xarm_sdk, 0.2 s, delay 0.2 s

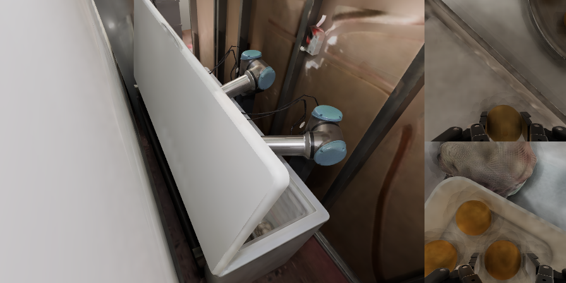R 366 -237 40, -9 -17 -98, -44 89 -11, 63. L 453 102 42, 0 0 -100, 76 65 0, 45. Camera 769 695 1471, -31 -59 -75, -89 46 0
right.set_servo_cartesian([366.0, -237.0, 40.0, -173.6, -9.0, -154.5])
right.set_gripper_position(613)
left.set_servo_cartesian([453.3, 101.7, 42.4, 179.9, 0.1, 130.9])
left.set_gripper_position(434)

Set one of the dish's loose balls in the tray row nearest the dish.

right.set_servo_cartesian([365.4, -238.0, 36.6, -173.6, -9.0, -154.5])
right.set_gripper_position(218)
left.set_servo_cartesian([452.2, 101.9, 30.1, 180.0, 0.1, 130.7])
left.set_gripper_position(615)
